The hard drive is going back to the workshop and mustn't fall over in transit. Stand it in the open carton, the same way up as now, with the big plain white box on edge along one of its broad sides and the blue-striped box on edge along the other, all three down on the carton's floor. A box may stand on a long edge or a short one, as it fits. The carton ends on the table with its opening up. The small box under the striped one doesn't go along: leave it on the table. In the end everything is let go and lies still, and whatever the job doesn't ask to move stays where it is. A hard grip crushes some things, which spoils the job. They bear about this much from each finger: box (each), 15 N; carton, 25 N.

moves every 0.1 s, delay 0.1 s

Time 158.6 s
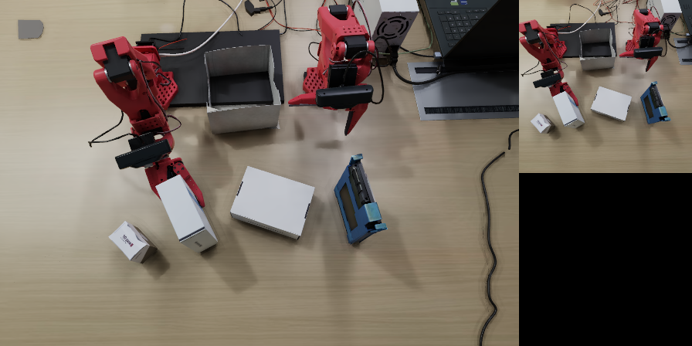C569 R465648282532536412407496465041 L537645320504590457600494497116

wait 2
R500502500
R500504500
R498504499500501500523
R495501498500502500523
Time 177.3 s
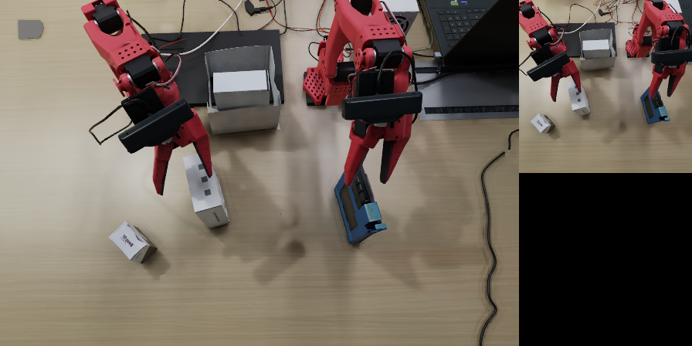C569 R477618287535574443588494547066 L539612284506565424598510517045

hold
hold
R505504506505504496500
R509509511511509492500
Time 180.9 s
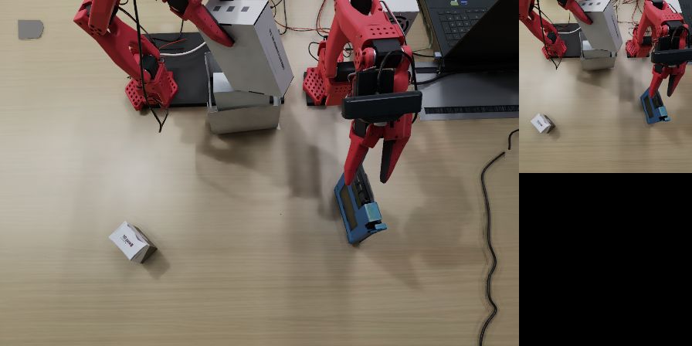C569 R493587337586549488519491598045 L539612284506564424598510517045

R486496548496470498500
R485496538497475498500
R490496522498485497500
R495496509499493497500
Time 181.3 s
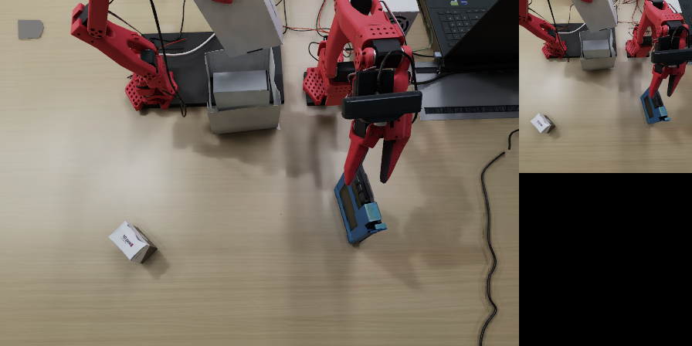C569 R489587351586550512489495599045 L539612284506564424598510517045

R497496505500496497500
R497496505500496497500
R497496505500496497500
R497496505500496497500
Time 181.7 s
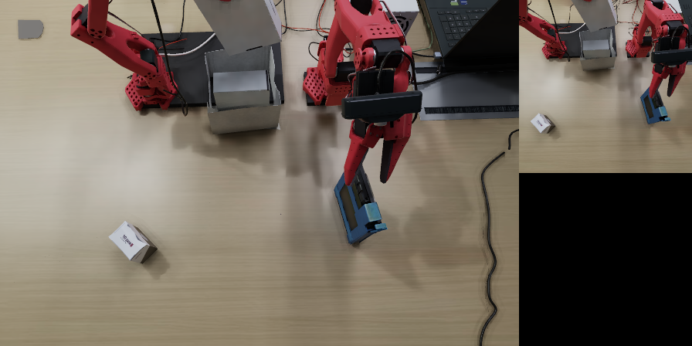C569 R488586351586549513488495599045 L539612284506564424598510517045

R499498504500497498500
R499498502
hold
hold
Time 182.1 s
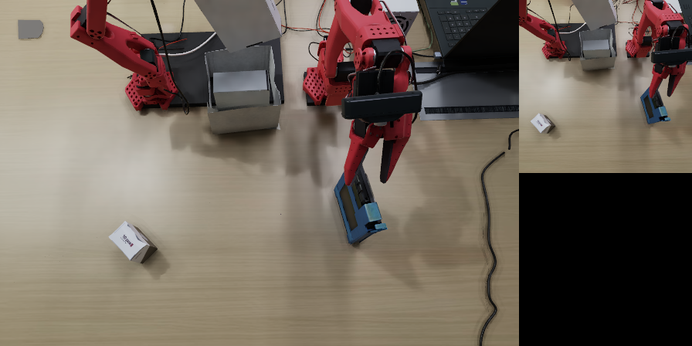C569 R488586352586548515486495599045 L539612284506564424598510517045

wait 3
R501511501499500504500
R502523502499500508500
R504537502498500514500
R504544502498500516500
R503548502498500517500
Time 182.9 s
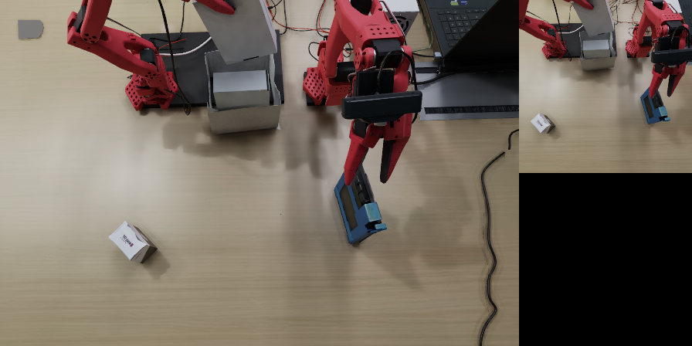C569 R489599353577562514485496599045 L539612284506564424598510517045

R502547503498500516500
R502541506500499512500
R500535508501499509500
R499527509503499505500
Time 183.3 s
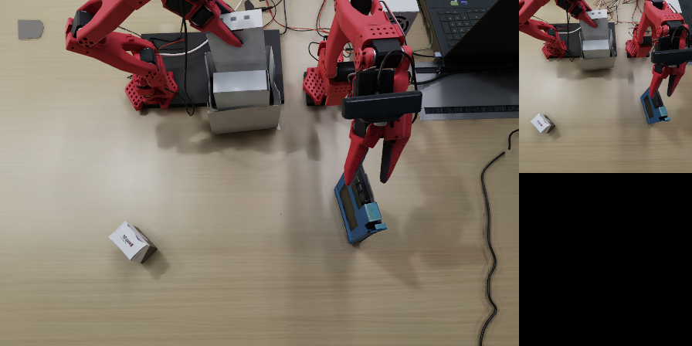C569 R490616355566574515484495599045 L539612284506564424598510517045

R498524511503498503500
R498521507502499502500
R499520502
R499516500
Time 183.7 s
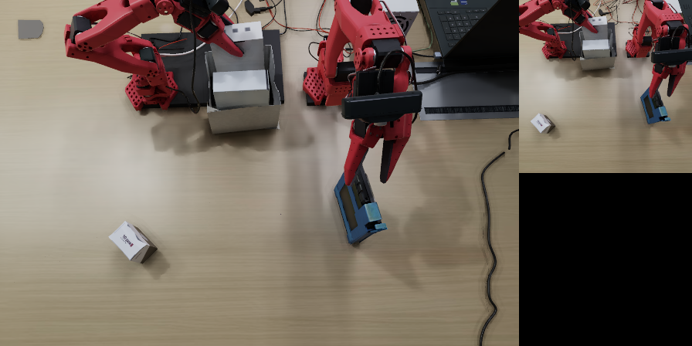C569 R490625358564575518481492598045 L539612284506564424598510517045

R499513500
R499507500
R499504500
R499502500
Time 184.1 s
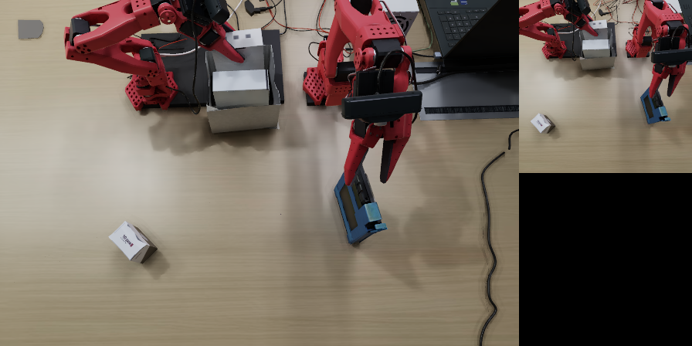C569 R490627358565574519481492598045 L539612284506564424598510517045

R499502500
R499502500
R499503500
R500502500
hold
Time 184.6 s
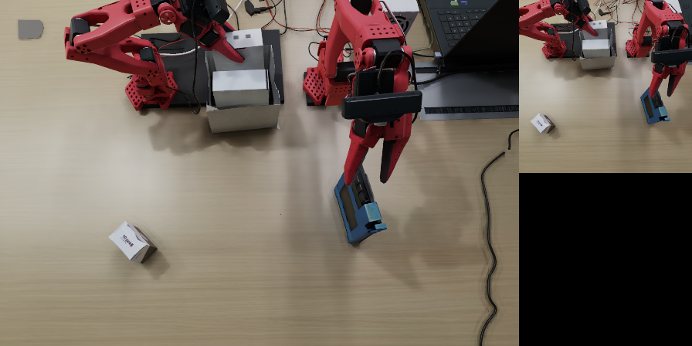C569 R490627358565574519482491598045 L539612284506564424598510517045

R499502501500500500514 L502506497503503497506
R499503502500499500513 L503512495506506493506
R499502501499499501510 L502518493506505494507
L502523491505503497500
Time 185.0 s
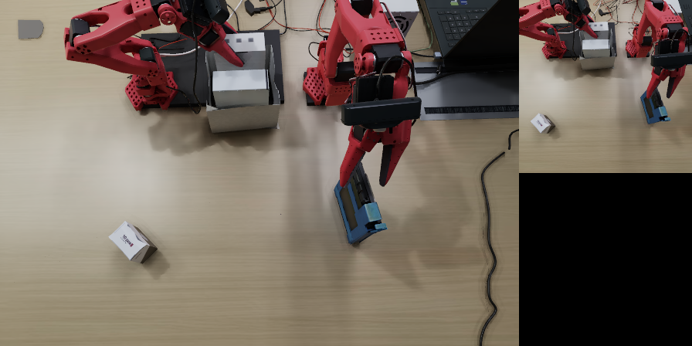C569 R490628359565574520481491598057 L539614282506566425599502510052

R495486499 L500524493504502499496
R491473498 L499522495502501500495
R493466484500507499500 L496515497501502500486
R494468470499515499500 L495511500503503500489
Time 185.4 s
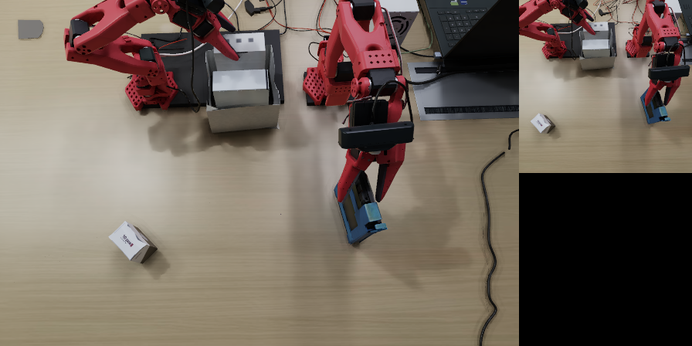C569 R487619358564574519481491598058 L540622280506567426600501509046

R496482454498526499500 L497505499502502500460
R496496445497531500500 L498504500501501500460
R488501444496533502500 L499502500501501500473
R481502447497533503500 L499502500501500500480
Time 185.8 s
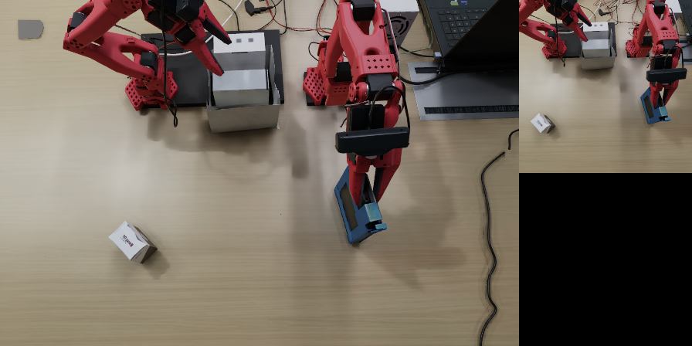C569 R485614338567573490522494597058 L539623280505568427600501508021

R475503451498533503500 L499497502501500500480
R470503455498533504500 L499491503501500500480
R464502461499533504500 L499485506
R460502465499533504500 L499479506
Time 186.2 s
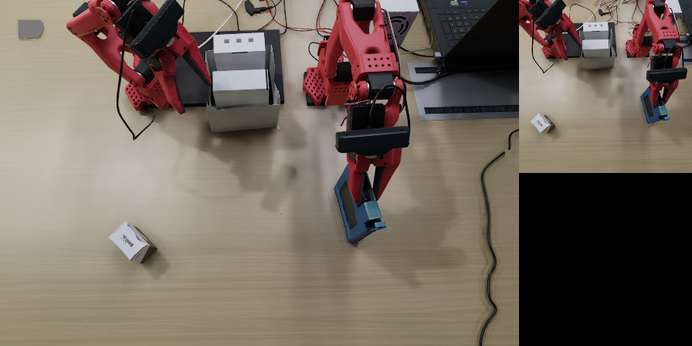C569 R473614319552575459564497577058 L539623281505572431600500508021

R464502474499528503500 L500477504497500500490
R469502483500522503500 L500473501493500500490
R481502492500513502500 L500476498492500500490
R492501497500505501500 L500477495490500500490
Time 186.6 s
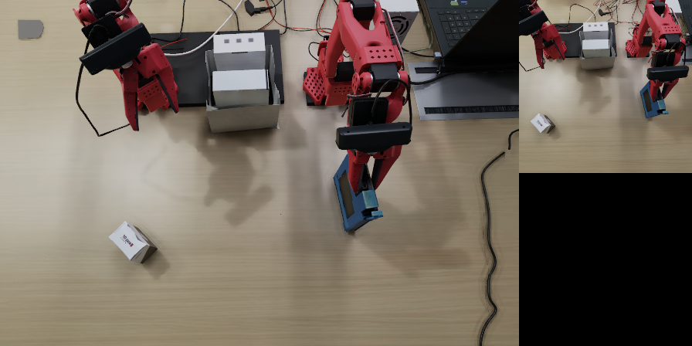C569 R463614312537575445583500556058 L538622285504578438600500507021

R495501498501503501500 L500478494489500500490
R496501499501503501500 L500479495490500500490
R496502499501503501500 L500480496490500500490
R495502498501503501500 L500481496490500500490
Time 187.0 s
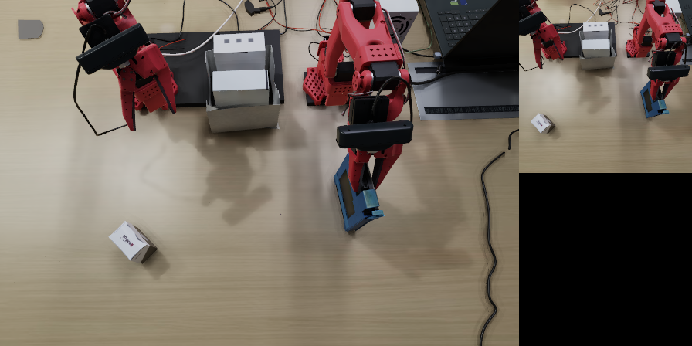C569 R462614312537575445583500555058 L538621284505577437600500507021

R497501499 L500484496492500500490
L500488497494500500490
L500492498496500500490
L500497500
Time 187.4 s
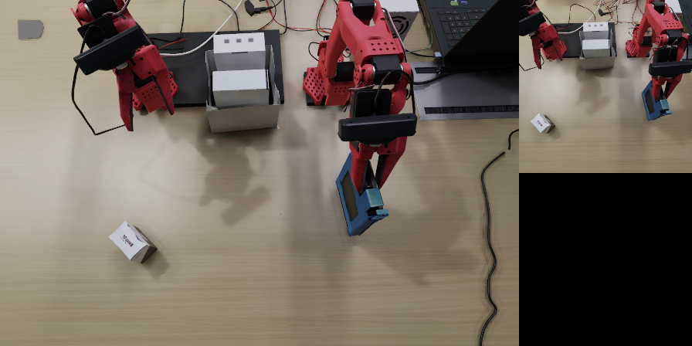C569 R462615312535575445584500554058 L538618283505574433600500507021

L500498500
L500498499
hold
hold
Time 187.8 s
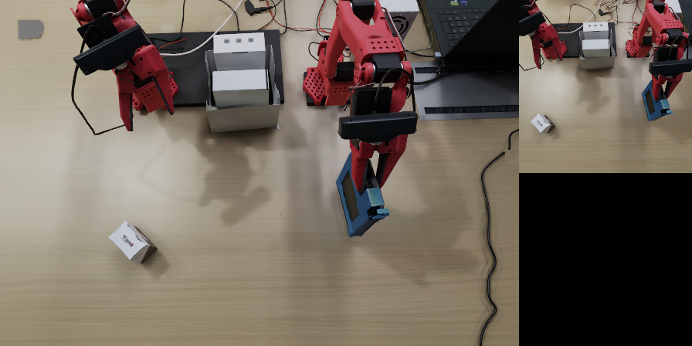C569 R462615312535575445584500554058 L538617283505573432600500507021

hold
L500488505498500500490
L500477511497500500490
L499463517495500500490
L498457520495500500490
L490457521493505499490
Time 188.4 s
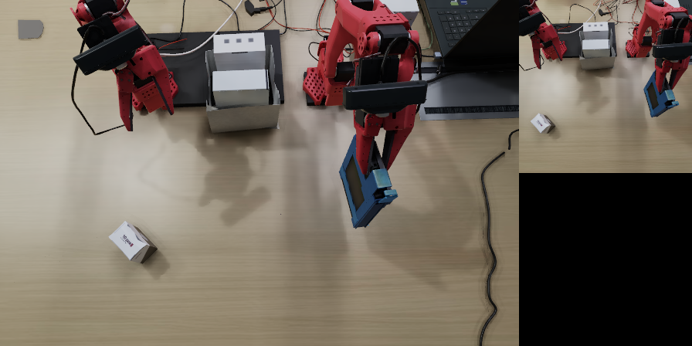C569 R462615312535575445584500554058 L538604289505569427600500507021

L481460520491510499490
L470470521491517500490
L464477520490521500490
L463484525492524500490
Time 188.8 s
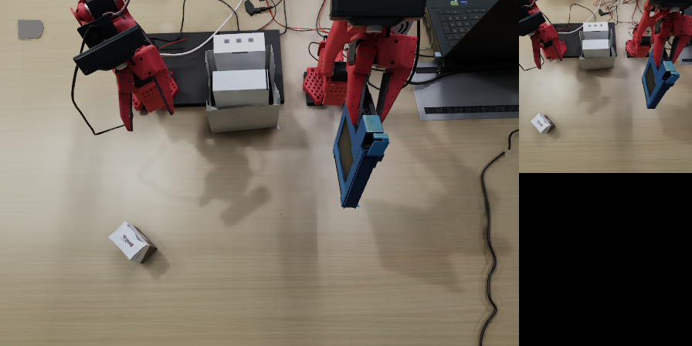C569 R462615312535575445584500554058 L526588297487556418599500485021

L465482529490525501490
L470487533491525502490
L472493535493526502490
L477500535496526500490
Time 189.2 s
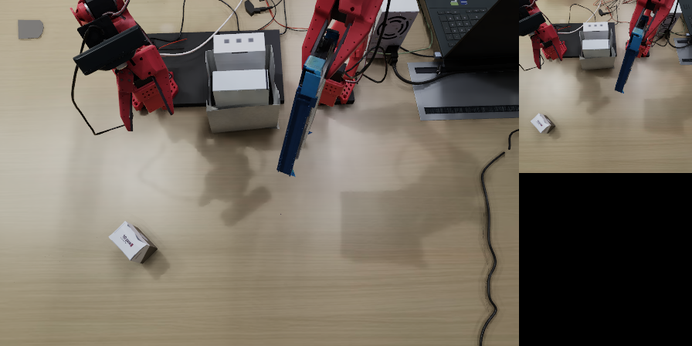C569 R462615312535575445584500554058 L513580312453538420586499449021

L479506534498527499490
L481507533500527498490
L482506532500527498490
L484506531501527497490
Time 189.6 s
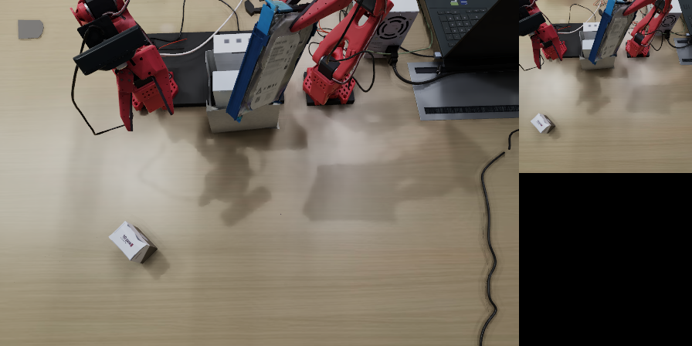C569 R462615312535575445584500554058 L505579328424533443559497419021

L486507532501527496490
L489508532501527495490
L493507533501527495490
L496507527501522495490
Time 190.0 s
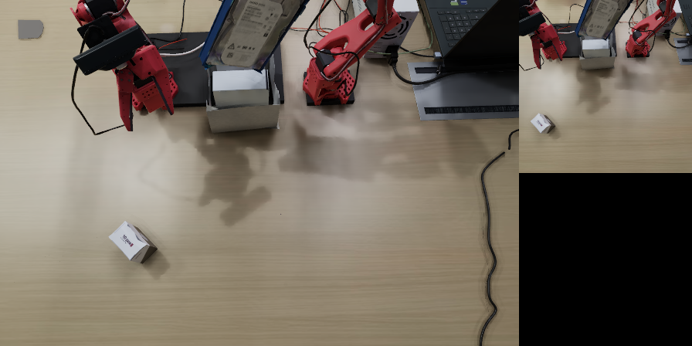C569 R462615312535575445584500554058 L501580343408532478522496402021

L498506521500518496490
L498505511500509496490
L497504503500502496490
L496504499500500496490
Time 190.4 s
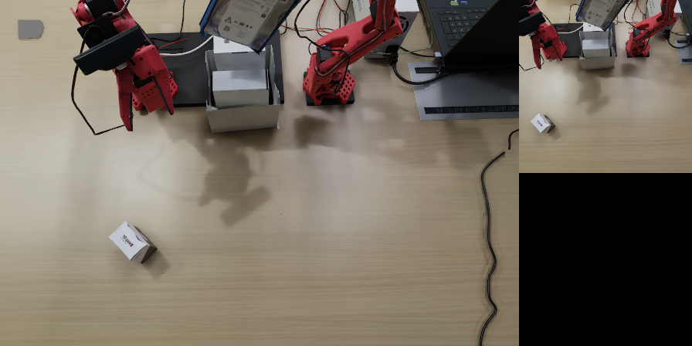C569 R462615312535576445584500554058 L502580348406533494505496400021

L496504499500500496490
L495505499500500495490
L495505499500500496490
L497504500
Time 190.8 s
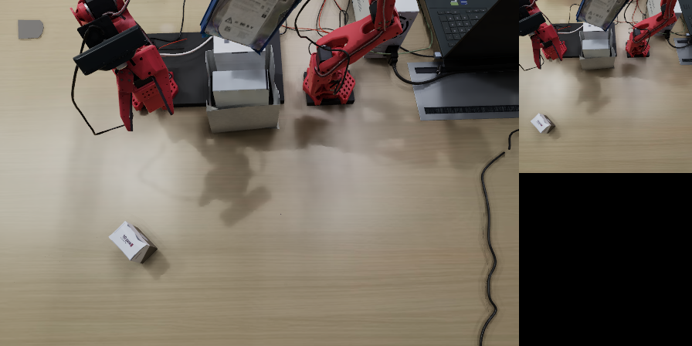C569 R462615312535576445584500554058 L502580348406534494505496400021

L498503500
L498503500
L498502500
hold
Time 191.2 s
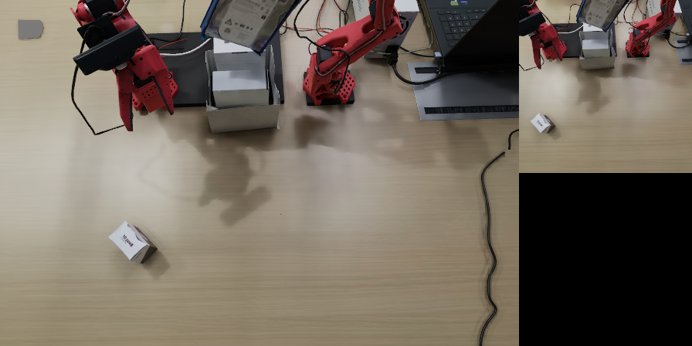C569 R462615312535576445584500554058 L501581348407535494505496400021

hold
hold
hold
hold
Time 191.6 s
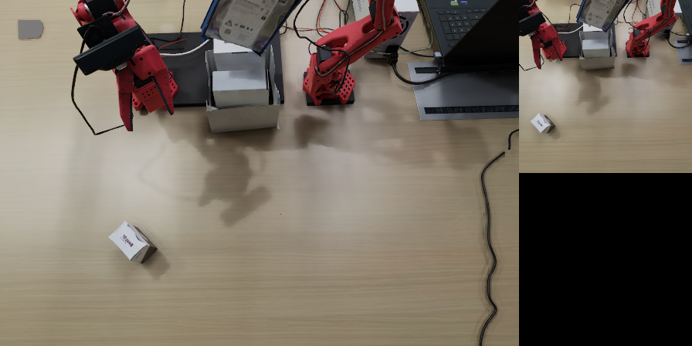C569 R462615312535576445584500554058 L501581348407536494505496400021

L497508499500500495490
L494515499501499490490
L489522498502499485490
L486525498502499482490
L482526498502499480490
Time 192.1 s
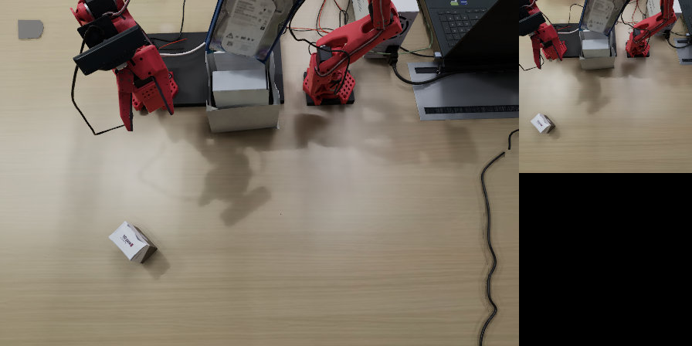C569 R462615312535576445584500554058 L497589348416553494505496400021

L482522498502499482490
L482523498501499483490
L483524498501500484490
L489529499501499489490
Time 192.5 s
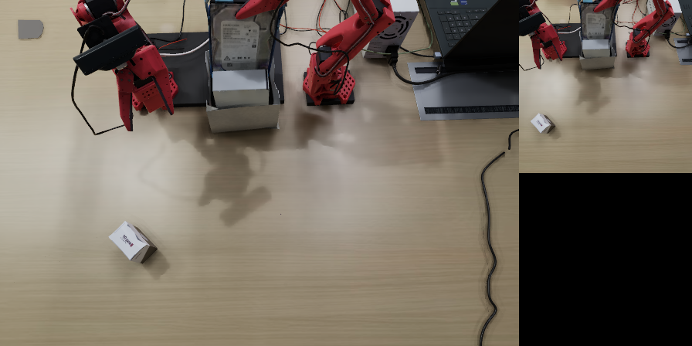C569 R462615312535576445584500554058 L489599347431572495504496400021

L495534499501499494490
L500537498500499497490
L501537498
L502530499
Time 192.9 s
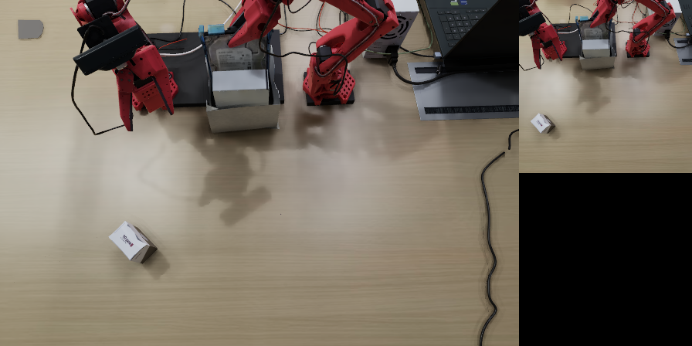C569 R462615312535576445584500554058 L487615347435576494504496400021

L503523499
L503515499500500500490
L503513500500500498490
L504512500500500496490
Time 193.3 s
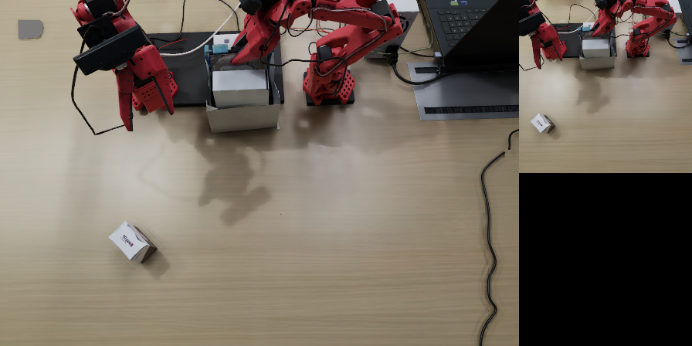C569 R462615312535576445584500554058 L487621347434575494504496400021

L505514500501500493490
L505512500501500492490
L504510500501500493490
L505511500501500493490
L505511500501500493490
L505510500501500493490
L505510500501500493490
L504507500500500495490
L503506500500500496490
L503505500500500497490
L502504500
L502504500
L502503500
L502503500
L501503500
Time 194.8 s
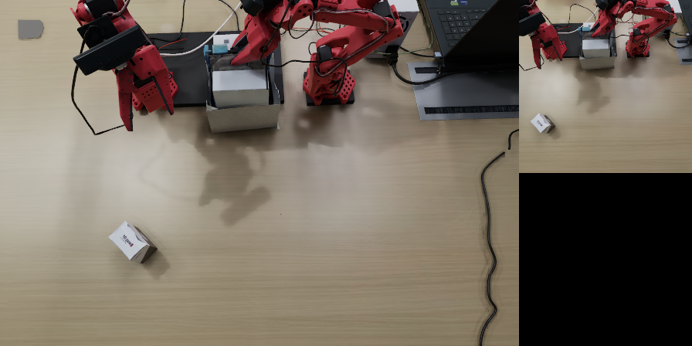C569 R462615312535576445584500554058 L487621347433574494505496400021

L501503500
L501502500
L501502500
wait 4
L501501500500499499514
L500500500500499499508
L500498499500499499509
L500498499
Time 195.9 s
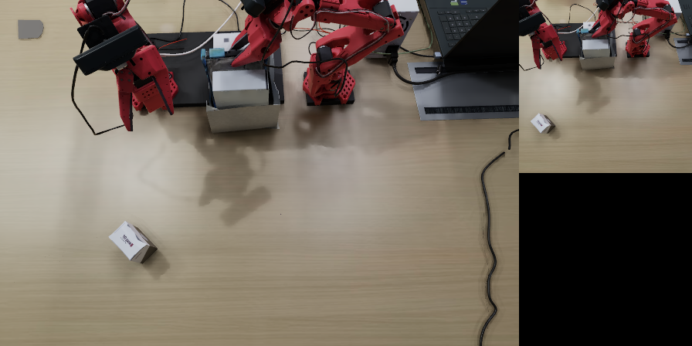C569 R462615312535576445584500554058 L488621346433574492507496400028

L503486499500499499500
L506474499
L510458500500499509509
L515446502499499517508
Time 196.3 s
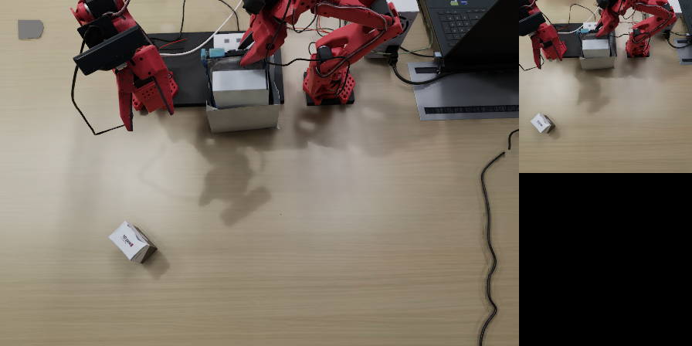C569 R462615312535576445584500554058 L493617346442581493506496400033

L519454503499500522517
L520464503498500525513
L511478502499500517508
L501485501500499511500
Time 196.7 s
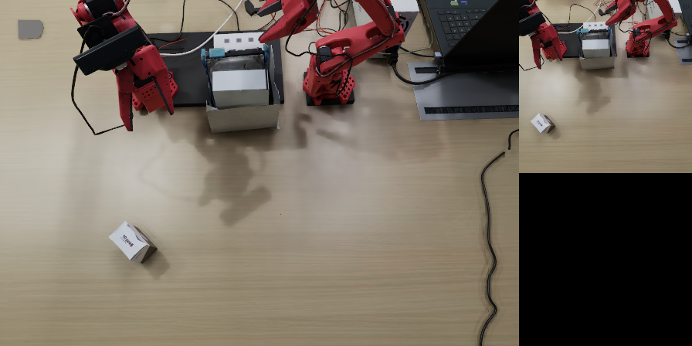C569 R462615312535576445584500554058 L501607347429570492507495400050

L498487500500499509500
L499487500500500508500
L499487500500499508500
L498487500500499509500
L498492500500500506500
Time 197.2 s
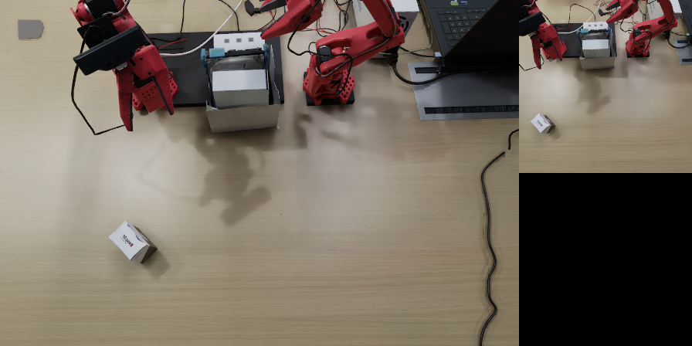C569 R462615312535576445584500554058 L501606347427568492507495400050

L500494500500500504500
L500496500
L500498500
hold
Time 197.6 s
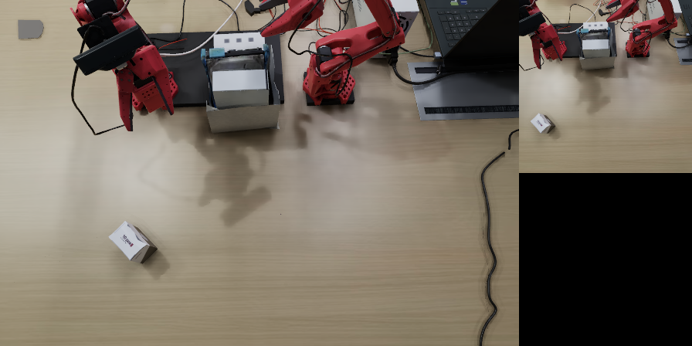C569 R462615312535576445584500554058 L501604347425566491507495400050

hold
hold
hold
hold
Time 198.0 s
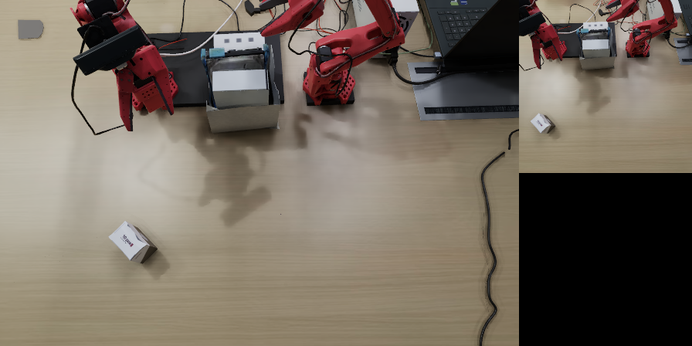C569 R462615312535576445584500554058 L501604347425565491507495400050

hold
hold
hold
hold
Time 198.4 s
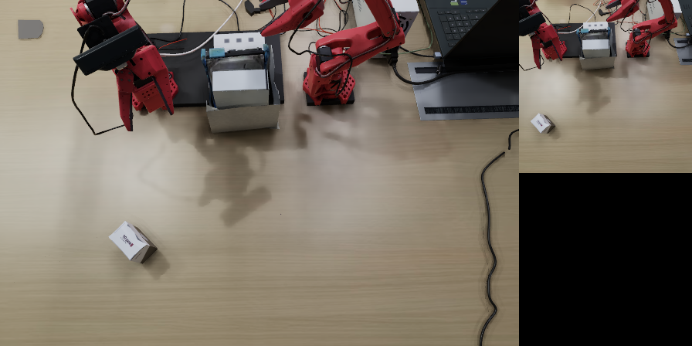C569 R462615312535576445584500554058 L501604347425565491507495400050

hold
hold
hold
hold
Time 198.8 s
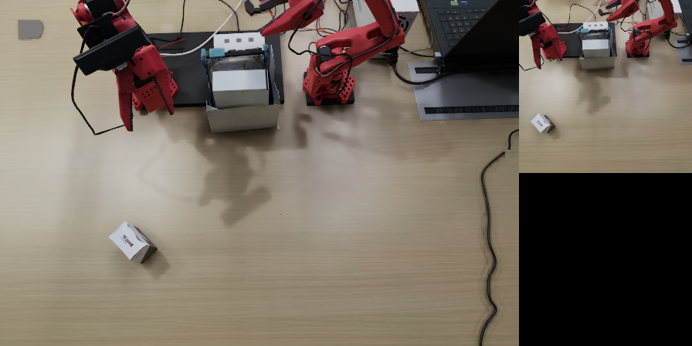C569 R462615312535576445584500554058 L501604347425565491507495400050

done
